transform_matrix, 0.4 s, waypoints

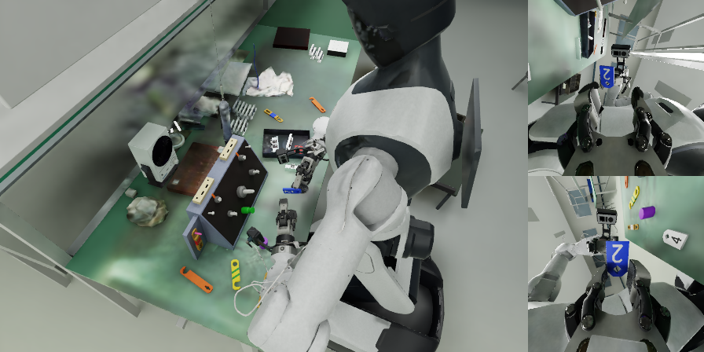R 189 43 171, 8 96 -28, -13 -26 -96, 34. L 193 135 185, 36 -93 0, 25 10 96, 54. Camera 48 628 995, 26 -56 -79, -91 -41 0
right matrix: 0.989 -0.126 0.079 0.189 -0.111 -0.264 0.958 0.043 -0.100 -0.956 -0.275 0.171; gripper: 0.034
left matrix: 0.901 0.248 0.356 0.193 0.342 0.097 -0.935 0.135 -0.267 0.964 0.002 0.185; gripper: 0.054

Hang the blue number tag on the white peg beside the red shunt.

right matrix: 0.982 -0.186 0.044 0.185 -0.077 -0.171 0.982 0.058 -0.175 -0.968 -0.182 0.185; gripper: 0.000
left matrix: 0.901 0.250 0.354 0.193 0.341 0.095 -0.935 0.135 -0.267 0.964 0.000 0.185; gripper: 0.052
